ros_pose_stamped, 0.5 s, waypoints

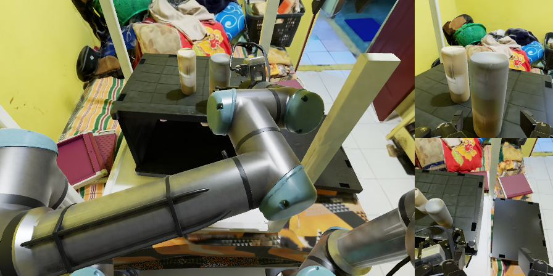R 389 -240 751, 45 -1 -89, 2 -100 2, 73. L 487 -82 493, 82 31 -49, 34 -94 -2, 77. Camera -27 -7 907, 62 -1 -79, -1 -100 1
right_pose: {position: {x: 0.3886, y: -0.2402, z: 0.7513}, orientation: {x: 0.973, y: 0.010, z: 0.230, w: 0.006}}
right_gripper: {position: 0.0726}
left_pose: {position: {x: 0.4868, y: -0.0819, z: 0.4927}, orientation: {x: -0.850, y: -0.144, z: -0.498, w: 0.098}}
left_gripper: {position: 0.0771}

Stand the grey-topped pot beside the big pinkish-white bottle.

right_pose: {position: {x: 0.3886, y: -0.2404, z: 0.7513}, orientation: {x: 0.973, y: 0.010, z: 0.229, w: 0.007}}
left_pose: {position: {x: 0.5542, y: -0.0549, z: 0.4628}, orientation: {x: -0.849, y: -0.142, z: -0.498, w: 0.101}}
left_gripper: {position: 0.0872}
